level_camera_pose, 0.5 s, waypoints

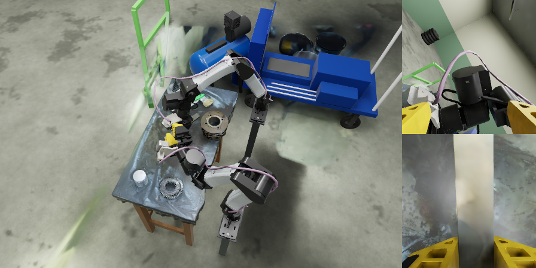R -100 1106 792, -19 96 -19, -66 2 75, 26. L -117 927 651, -45 -18 87, 43 -90 4, 65. Camera 1187, 0 82 57, 100 0 0
R475777448481596481434502575026 L471732413455482587543410504065

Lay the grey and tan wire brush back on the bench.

R473788449478596482437500578000 L471732413454482587543410504066
